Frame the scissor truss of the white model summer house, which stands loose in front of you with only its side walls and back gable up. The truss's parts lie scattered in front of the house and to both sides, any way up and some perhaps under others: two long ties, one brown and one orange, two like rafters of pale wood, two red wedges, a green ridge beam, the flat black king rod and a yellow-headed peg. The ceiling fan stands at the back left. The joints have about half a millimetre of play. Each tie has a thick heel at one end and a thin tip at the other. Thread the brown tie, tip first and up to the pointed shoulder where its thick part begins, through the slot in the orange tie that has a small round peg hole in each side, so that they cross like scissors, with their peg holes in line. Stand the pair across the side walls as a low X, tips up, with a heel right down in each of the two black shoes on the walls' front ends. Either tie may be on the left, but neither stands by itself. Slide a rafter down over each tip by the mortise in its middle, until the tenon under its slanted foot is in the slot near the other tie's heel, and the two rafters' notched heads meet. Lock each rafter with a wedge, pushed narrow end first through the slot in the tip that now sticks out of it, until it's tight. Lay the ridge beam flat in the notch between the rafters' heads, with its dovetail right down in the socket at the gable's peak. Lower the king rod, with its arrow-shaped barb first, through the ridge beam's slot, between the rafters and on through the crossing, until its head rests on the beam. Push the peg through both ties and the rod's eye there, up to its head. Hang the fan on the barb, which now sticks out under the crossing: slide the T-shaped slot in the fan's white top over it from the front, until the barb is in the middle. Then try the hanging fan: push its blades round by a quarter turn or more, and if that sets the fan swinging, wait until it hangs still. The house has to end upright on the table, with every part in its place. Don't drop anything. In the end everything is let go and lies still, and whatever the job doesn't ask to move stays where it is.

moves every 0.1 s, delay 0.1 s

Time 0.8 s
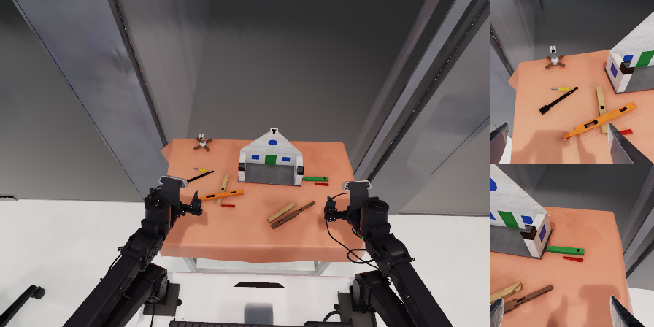C556 R575703352489559580599501513082 L455701362516540590598505480082

R486507503481494495500 L522509505482506503500
R491504501488496497500 L514505502489504501500
R493504500490496497500 L512504501490504501500
R491504500489496497500 L514505502489504502500
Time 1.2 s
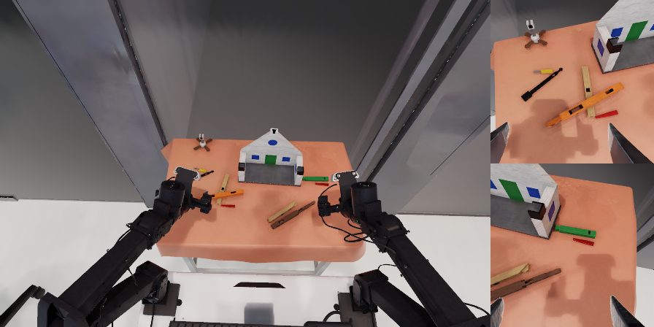C556 R571704354488575565598499519082 L462705364520558579596505473082

R490503501488495497500 L515505502489504502500
R494502500492497499500 L508503501493503501500
R499501498497499500500 L506501501494502501500
L508501501494502501500
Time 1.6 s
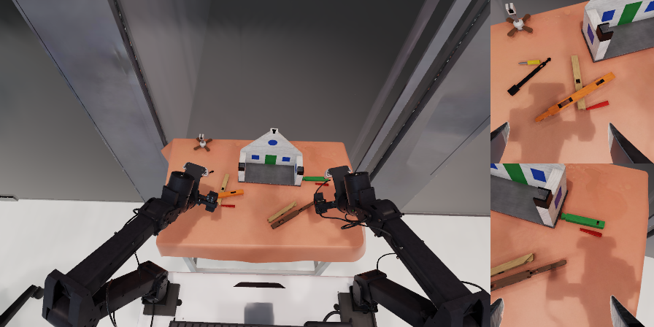C556 R569705355487582555597500523082 L467707364522568570594503467082

L508502501494502501500
L507502500494503500500
L507501500495503500500
L507501501495503501500
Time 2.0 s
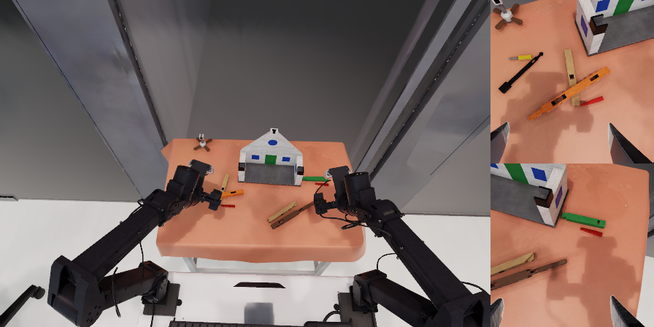C556 R569705355487582555597500523082 L470708365523574564593502464082

L505501501496501501500
L503499500
hold
hold
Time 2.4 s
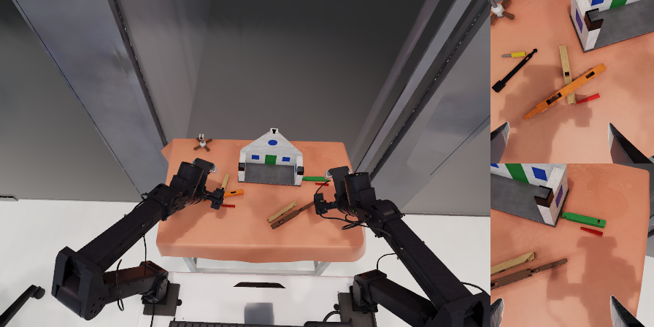C556 R569705355487582555597500523082 L471709365523577560593501463082

hold
hold
hold
hold
hold
